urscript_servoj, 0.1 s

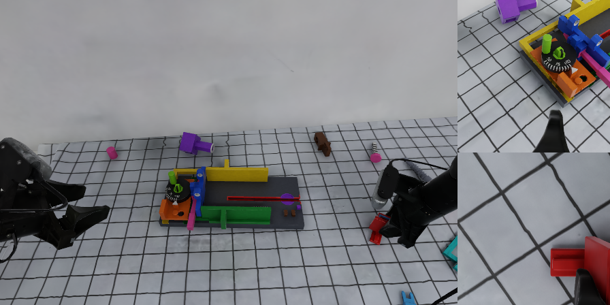R joints -4 102 -51 23 38 -82, 319 -277 31, 14 22 -97, 85 -53 0, 26. L joints 34 66 -39 -59 62 98, 276 272 207, 60 -49 -63, -63 -77 1, 59. Camera 24 39 577, 69 2 -72, -1 -100 -4
servoj([-0.0667, 1.7734, -0.8887, 0.4077, 0.6656, -1.4307]) # right
rq_move(190) # right
servoj([0.5913, 1.1551, -0.6833, -1.0320, 1.0835, 1.7168]) # left
rq_move(105) # left

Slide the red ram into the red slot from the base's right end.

servoj([-0.0619, 1.7719, -0.8861, 0.4110, 0.6640, -1.4275]) # right
rq_move(255) # right
rq_move(104) # left
